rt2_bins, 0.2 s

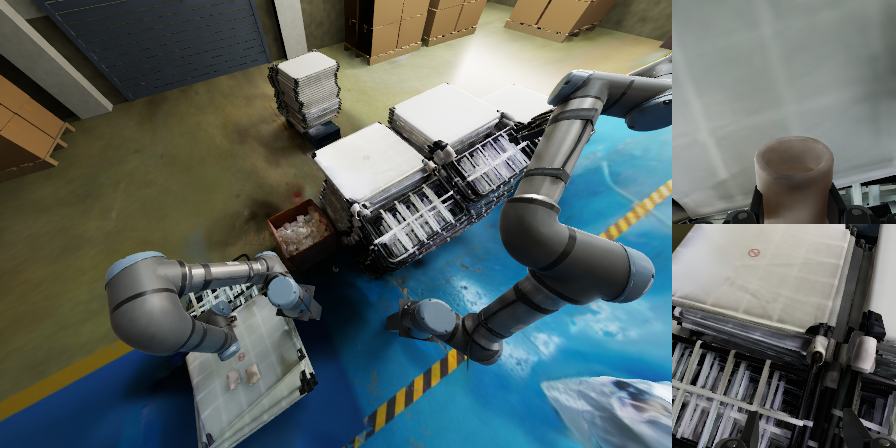R 614 -519 1118, 31 52 -80, 85 -52 0, 60. L -141 661 473, 19 6 -98, -52 85 -5, 44. Camera -105 3 1592, 49 14 -86, 15 -99 -7

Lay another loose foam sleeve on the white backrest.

0 128 128 128 128 128 128 82 83 124 127 135 126 144 181
